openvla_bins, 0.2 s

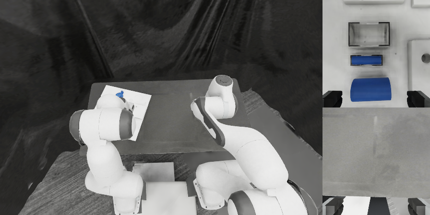R 257 16 986, 0 46 89, 100 -5 3, 78. L -228 99 1235, 1 46 89, 27 -86 44, 77. Camera 1197, -1 -47 -88

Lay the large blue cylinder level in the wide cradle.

128 128 128 128 128 128 255 132 129 129 128 128 128 251
